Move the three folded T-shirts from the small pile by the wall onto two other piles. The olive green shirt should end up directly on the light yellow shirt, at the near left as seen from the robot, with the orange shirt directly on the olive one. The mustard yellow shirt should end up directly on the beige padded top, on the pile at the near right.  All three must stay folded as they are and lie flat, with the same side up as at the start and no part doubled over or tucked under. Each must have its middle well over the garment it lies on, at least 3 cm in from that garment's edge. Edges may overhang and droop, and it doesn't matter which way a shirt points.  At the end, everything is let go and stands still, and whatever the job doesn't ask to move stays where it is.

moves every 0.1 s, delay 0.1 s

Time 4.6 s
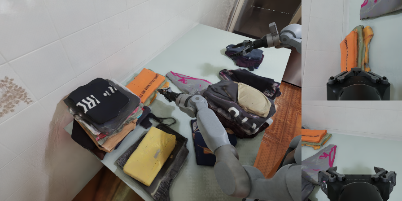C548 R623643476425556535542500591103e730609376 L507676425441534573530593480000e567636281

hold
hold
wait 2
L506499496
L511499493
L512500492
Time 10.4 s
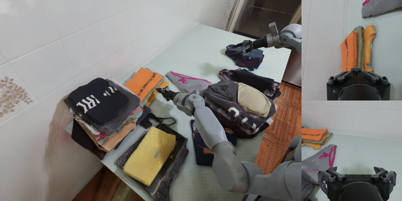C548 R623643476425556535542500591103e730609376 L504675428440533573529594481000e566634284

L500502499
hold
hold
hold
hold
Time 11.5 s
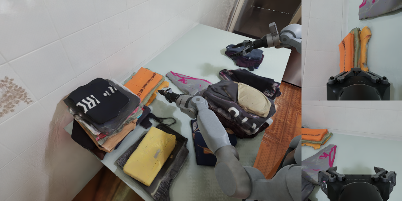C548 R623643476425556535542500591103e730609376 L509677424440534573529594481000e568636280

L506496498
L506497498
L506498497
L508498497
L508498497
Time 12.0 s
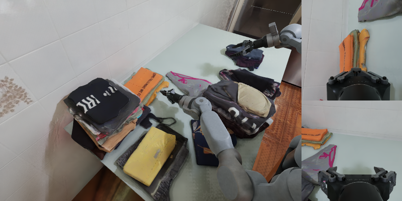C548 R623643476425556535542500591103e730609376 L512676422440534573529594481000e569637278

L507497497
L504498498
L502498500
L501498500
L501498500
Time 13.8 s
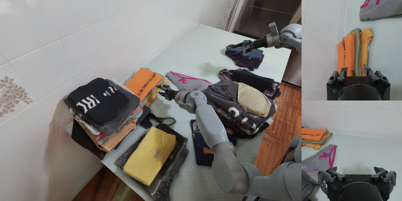C548 R623643476425556535542500591103e730609376 L506676428444543571539589476051e565633284

L484502510498499497500
L487503507
L493504504e492493506
L494504502e491494503
L495503500499500500460
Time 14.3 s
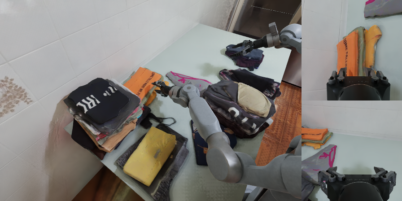C548 R623643476425556535542500591103e730609376 L501676432445546570541588475052e561630290

L497503498499500499460
L498502498499500499460
L499501499500500500477
L500500500501500500490
L500500500500500500491
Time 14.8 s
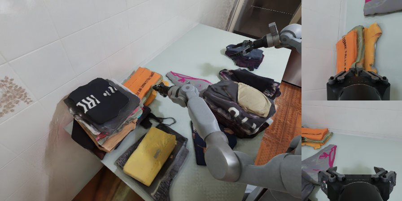C548 R623643476425556535542500591103e730609376 L500676431445546570542587475009e560629290

L501502500500500500491
hold
hold
hold
hold
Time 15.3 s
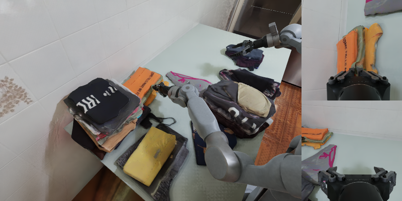C548 R623643476425556535542500591103e730609376 L500676431445546570542587475009e560629290

hold
L507500496500500501491
L514499491501500502491
L519499490502501503491
L518497490502501503491
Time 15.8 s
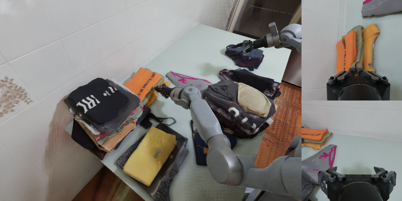C548 R623643476425556535542500591103e730609376 L504677428444544570540588475009e562631287

L510497494
L509496495
L509496494501499502491
L511498493
L507500496
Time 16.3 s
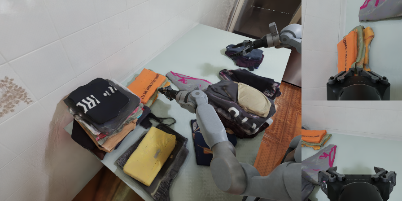C548 R623643476425556535542500591103e730609376 L510677425443542570538590477009e564634282

L505497498501501501491
L505498497501500502491
L506499496
L507499496
L507497497501500501491
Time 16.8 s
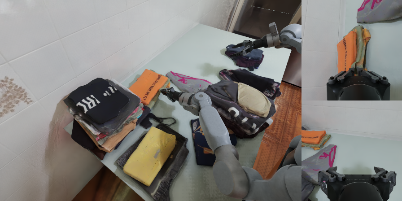C548 R623643476425556535542500591103e730609376 L512676424442541571536591478009e566635280

L505498497
L502499498
L499498499e504502498
L499498499e504502498
hold
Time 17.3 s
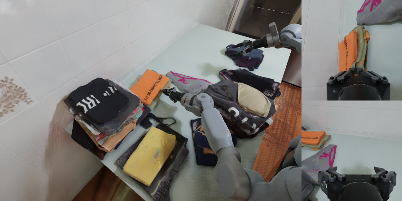C548 R623643476425556535542500591103e730609376 L514676423442540571535591478009e567636279

hold
hold
hold
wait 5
L504500499
L506500498
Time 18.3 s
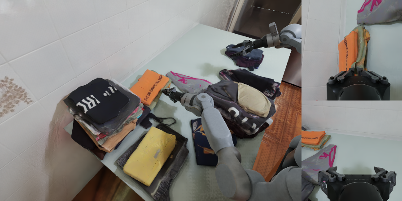C548 R623643476425556535542500591103e730609376 L514676423442540571535591478009e567636279

L508500497
L508499497
L508499497
L507499498
L504500498e508503497
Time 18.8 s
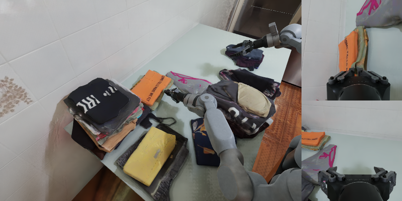C548 R623643476425556535542500591103e730609376 L518675421442540571535591478009e569637277

L502500499e507503498
hold
hold
hold
L500500500501500500514
L500500500501500500513
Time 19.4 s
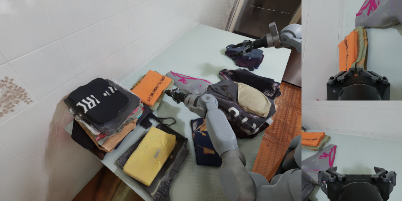C548 R623643476425556535542500591103e730609376 L518675421442539571535591478010e570638277

L500500500500500500511
hold
hold
hold
hold
L506500497
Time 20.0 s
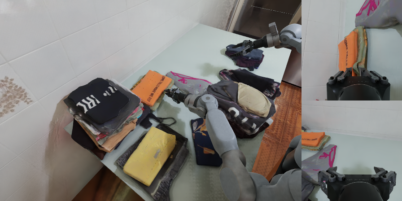C548 R623643476425556535542500591103e730609376 L518676421442540571535591478021e571638276

L513500493
L511504495501501501540
L503509498502501502540
L497512499501500502540
L498515498501500501521
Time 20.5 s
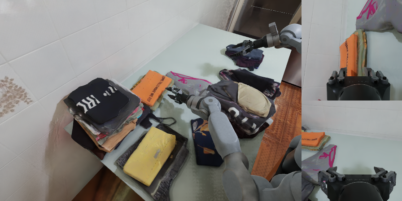C548 R623643476425556535542500591103e730609376 L521677420441536573533593481062e573639275

L499513500501500501510e510502501
L498515499501500501500e509502502
L492511503
L485508505
L480502508
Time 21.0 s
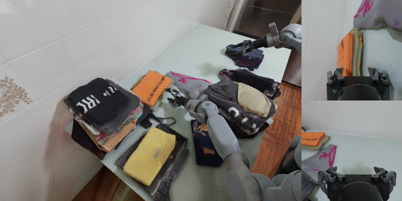C548 R623643476425556535542500591103e730609376 L518680422441533574531593483071e575639277

L482503508
L489503505
L496504501499499500481
L501506499500500500481
L501506498500500500486e494499499
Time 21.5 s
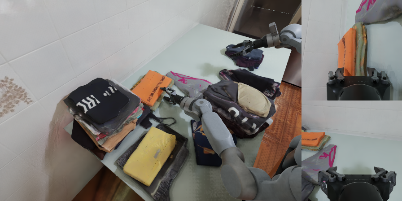C548 R623643476425556535542500591103e730609376 L514680424441533574531594483056e573638280

L501507497e493498498
L499501497499500501460
L498496497499500500460
L498493497499500500460
L498494496499499500463
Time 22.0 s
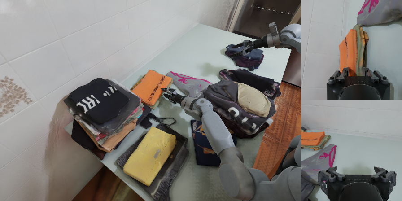C548 R623643476425556535542500591103e730609376 L514678424441532574531594483037e571637280

L499498497499499500464
L499501498499500499465
L499503498499500499466
L499503498499500500466
L499503498
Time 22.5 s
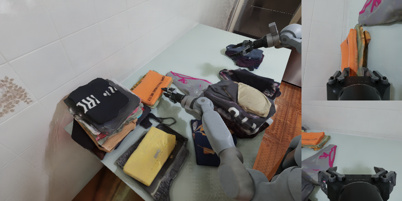C548 R623643476425556535542500591103e730609376 L514677424441533573531594483034e570637279

L499503498
L499503499
L499503499
L499502499
L500502499
L500502499
L500502499
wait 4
L501496499
L502491499
L505478498
L508466499
L513454501
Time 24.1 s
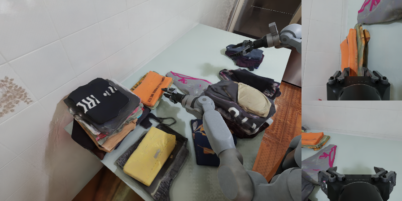C548 R623643476425556535542500591103e730609376 L515674421440536572532592480034e569637277

L515448503503501501490
L520445502503501501490
L523443500503501501490
L527445496504501500490
L527445492505501500490
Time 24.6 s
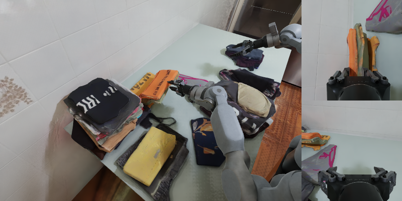C548 R623643476425556535542500591103e730609376 L524655419441537572532592478034e573639274

L526451481504501500490
L528455474504501501490
L526461470504500501490e527508477
L524465469504501501490e526507476
L520469475504501500490
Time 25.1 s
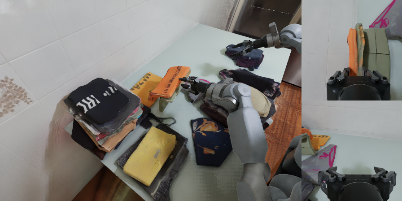C548 R623643476425556535542500591103e730609376 L537642404442537572532592479034e583643266

L515472479504500501490
L509477487503500502490
L506482492503501501490e519502494
L501485497503500501490e518501498
L500487500503500501490
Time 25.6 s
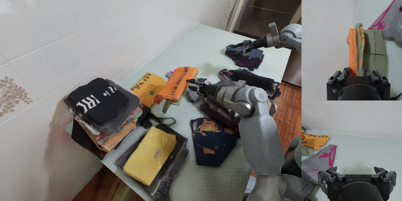C548 R623643476425556535542500591103e730609376 L542637397442537573533592479034e589644260

L498487502503500501490
L498487502
L498486502503500502490
L499486502502500502490
L499491501
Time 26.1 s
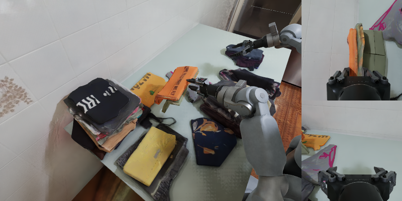C548 R623643476425556535542500591103e730609376 L541636397442535573532593480034e591644259

L500494502
L500496501
L500497501
hold
hold
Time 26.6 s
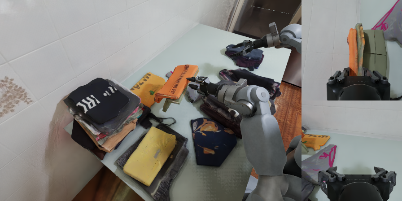C548 R623643476425556535542500591103e730609376 L541634398442535573531593481034e591644259

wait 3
L500501496
L499501492
L497502481
Re508488504 L496502472e511500472
Re509485505 L490501461e511499460
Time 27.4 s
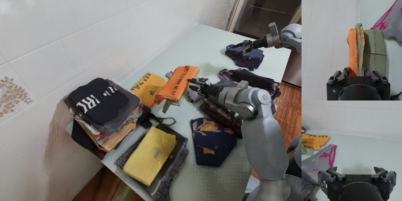C548 R623642476424555535542500591103e731608376 L541634392442535574531593481034e591643252

R502502500 L485499454501501500490
R495502496501499499460 L475499449501502501490
R490502494502499499460 L470497448501503501490e497487443
R478501487505497498460e504488507 L466497448500502501490e499484446
R468501483507496497461e503486510 L464498449500502500490
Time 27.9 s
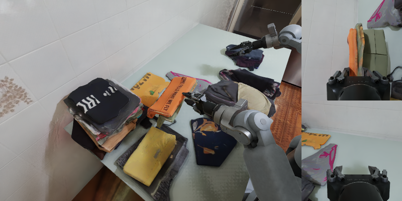C548 R620644474426556537541495591063e731606378 L530635368446534577531593480034e591639228

R458502474510493495473 L461498452500502501490
R452502471511492494484 L459499454500502502490
R448501468511492494495 L458500457
R448501468511492495500 L457502458499501501490
R448502467511492495500e481501517 L460506462
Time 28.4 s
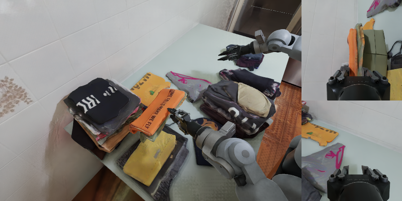C548 R598645462428557539528473592036e726607383 L511634348450533580529593480034e588629208

R449504468511492495500e478500519 L461510464
R450504468511492494500 L465514470
R450505468510493494500 L466516473
R450504468510492495500 L471517475
R450505468511492495500 L474517475
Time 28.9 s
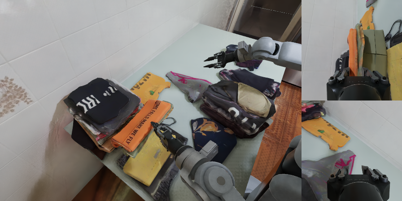C548 R572647448429557542513452587036e711608392 L495639334450533580529594479034e588623200

R453509470511493494500 L492516477
R454512469511492493500e461436561 L508516477
R461517476514492490500e452432558 L522516479
R460522478516492489500e438438547 L524511481
R458530476517491488500e427448534 L524513482e523482483
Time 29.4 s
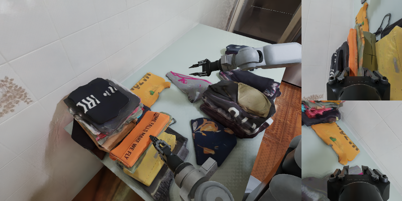C548 R548651433429555544496435576036e689595408 L499646324449534579529593479034e596618194

R459532478518490488500e422456521 L523515483e521482485
R464534482518491489500 L521522485
R468536486517492490500 L519526486
R470538485516493490500 L514530487
R471537488515493490500e429485481 L512533488
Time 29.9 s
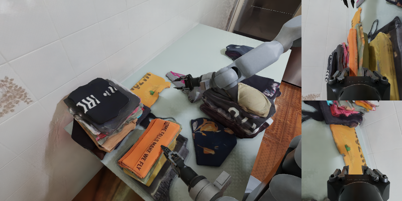C548 R526665419430553548472418550036e653581412 L509655318449533580528594479034e606612189

R478535494513494492500 L508532491
R486534501510497494500 L506533492
R497533505507499496500 L504529493
R502530505504500496500 L502526494
R506522508502501497500e488501492 L501518496
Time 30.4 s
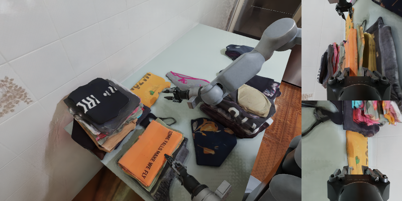C548 R515678414430551550459414531036e632580404 L512667315449533580528594479034e609612190

R506515508e491497495 L501513496
R507509509 L500507497
R508506511 L500506497
R509505511 L500506497
R509505510 L500505497
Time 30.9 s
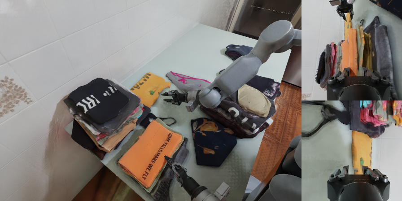C548 R515681414431552550458414531036e628581402 L512669315449533580528594479034e609613190

R507504508 L500505497
R504502504 L500505497
R502502502 L500504498
R501501501 L500503498
L500503498
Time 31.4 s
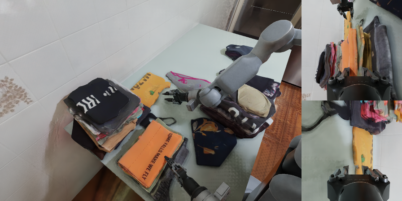C548 R516681416431552551459414531036e628581402 L512670315449533579529594479033e609613190

L500503498
L500502499
L500502499
L500502499
L500502499
hold
R495505505 L500502499500500500527
R490510510501499500500 L500501499500500500527
R488510512 L502499497500501500524
R488509511 L504492498501501501508
R490507509 L508491490
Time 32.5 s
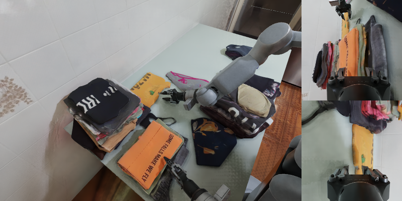C548 R511684420430551551459414530035e626582400 L513672313450535579530593478059e610611189

R493507507 L513491484
R494508506 L516491479
R494508505 L517490477
R498508502500500499466 L513481482
R502508499499500498466 L509475488
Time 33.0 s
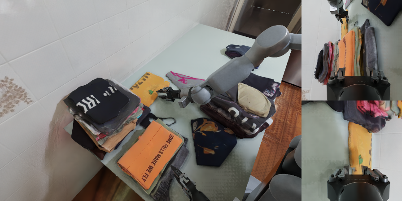C548 R507685424431550551459414530024e623583397 L520670301450536579530593477059e616602184

R502505498499500499476 L506474495
R499501499500500500486 L505478498
R500501499500500500486 L503479499
R500501499500500500486 L502481500
L502484501
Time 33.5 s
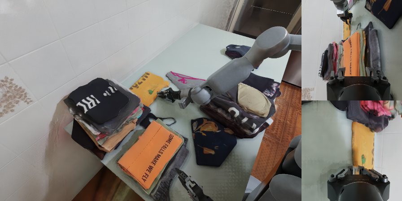C548 R508686424431551551459414530016e623584397 L522661298449535579529593477059e619594181

L502486501
L502487501
L502487501
L502487501
Re504505501 L501488502
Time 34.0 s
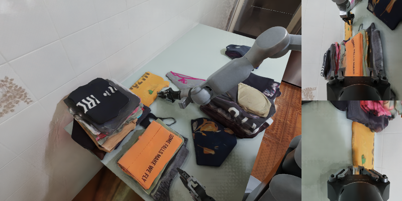C548 R508686424431551551459414530016e623584397 L523658297449535579529593478059e620591180

Re504505501 L501491503
L501493503
L500495503
L500495503
L500495503
L500494503
L500495503
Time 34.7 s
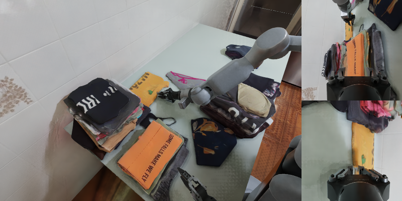C548 R507686423431551551459414530016e624585397 L523656297450535579529593478059e621590179

L500497502
hold
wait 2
R501494499
R501488498501500501490
R501474497502500503490
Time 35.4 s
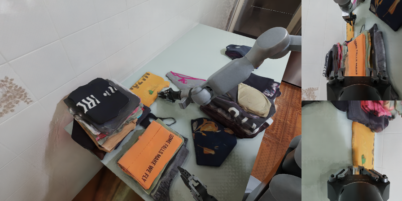C548 R509685423431551551458414530016e626584399 L523656298449534579529593478059e621590179

R500462497503500505490
R503453497503500506490
R507452495503499506490
R515448493503498505490
R520445492502497504490
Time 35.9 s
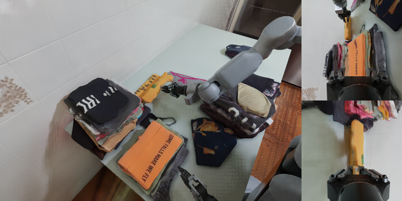C548 R514667421428544554465410527016e632573406 L523656298449534579529593478059e621590179

R522443491503495504490
R525444492503495504490
R531449492502494503490e523446511
R533450493502493503490e528445509
R537454494502491502490
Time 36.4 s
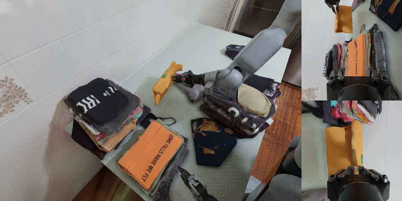C548 R529643418422539549467408521015e644550412 L523656298449534579529593478059e621590179

R541458494501490501490
R544460496500490501490
R545460496501490502490e546445494
R541463497501490501490e542449489
R537466497501491501490
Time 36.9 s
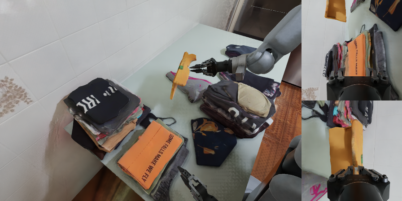C548 R551627414414539533464408515015e665527413 L523656298449534579529593478059e621590179

R529470500501494502490
R524476499501495501490
R514482499501496501490
R508485501
R503490500
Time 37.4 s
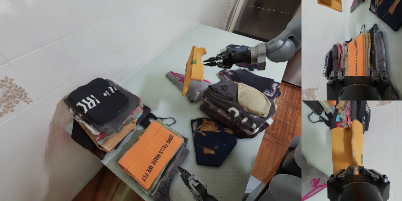C548 R563619414412539527463408512015e679516409 L523656298449534579529593478059e621590179

R499492499
R497494500
R497494500
R497494500
R497494500
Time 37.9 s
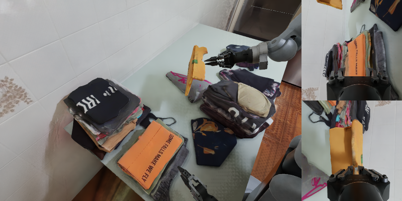C548 R563618414412539527463408512015e680515409 L523656298449534579529593478059e621590179

R497495500
R498497500
R499498500
hold
hold
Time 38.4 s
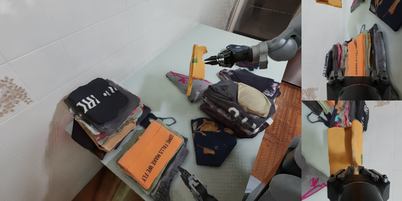C548 R562617414411538527464407511015e681515408 L523656298449534579529593478059e621590179

hold
hold
hold
hold
hold
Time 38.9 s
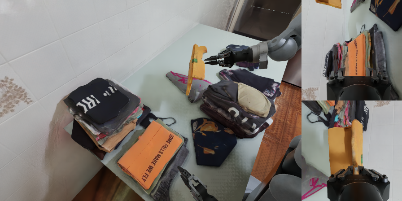C548 R562617414411538527464407511015e681515408 L523656298449534579529593478059e621590179

hold
hold
hold
hold
hold
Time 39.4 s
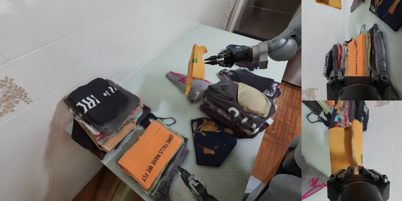C548 R562617414411538527464407511015e681515408 L523656298449534579529593478059e621590179

hold
hold
hold
R503500498500499500490
R507500497
R516501493500497500490
